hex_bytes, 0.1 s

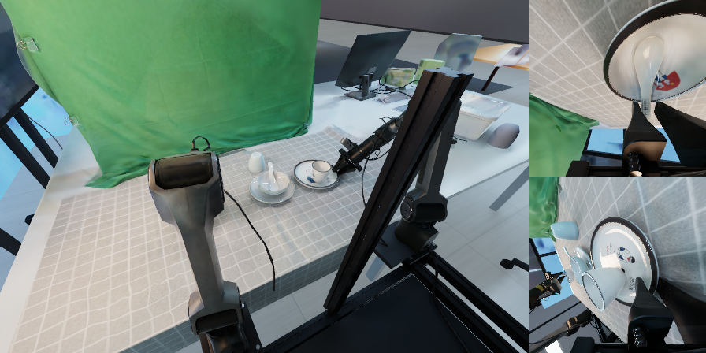R 303 572 725, -67 73 -8, 73 68 4, 26. L -277 531 477, -49 87 7, -3 6 -100, 29. Camera 602, 0 64 77, 100 0 0

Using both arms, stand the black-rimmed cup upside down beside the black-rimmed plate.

7FF8047E87F88047FEBBA7F88057E2800800800B24
